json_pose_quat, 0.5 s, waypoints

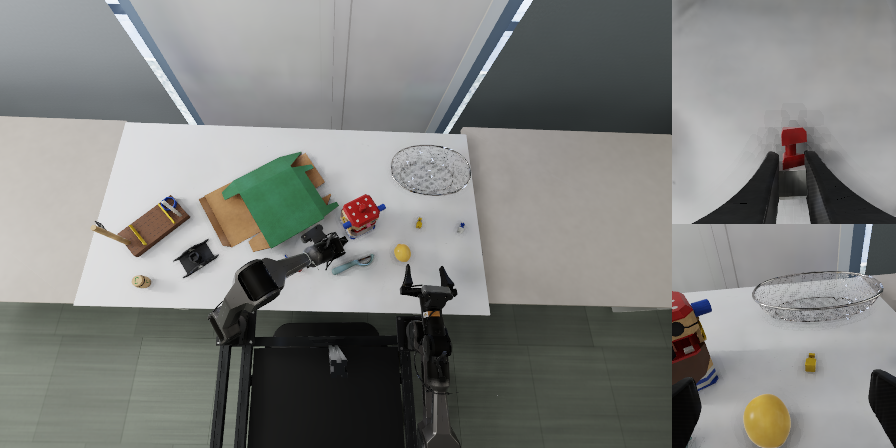R 181 -294 176, 97 1 -25, 0 -100 -4, 100. L 257 21 24, 16 14 -98, 61 -80 -1, 16. Camera 0 0 1108, 32 -2 -95, 3 -100 3
{"right": {"position": [0.181, -0.294, 0.176], "rotation": [0.018, -0.790, 0.013, -0.613], "gripper": 0.100}, "left": {"position": [0.257, 0.021, 0.024], "rotation": [0.039, -0.943, -0.317, -0.097], "gripper": 0.016}}

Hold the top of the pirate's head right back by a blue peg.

{"right": {"position": [0.181, -0.294, 0.177]}, "left": {"position": [0.259, 0.017, 0.017], "rotation": [0.033, -0.944, -0.314, -0.098], "gripper": 0.033}}
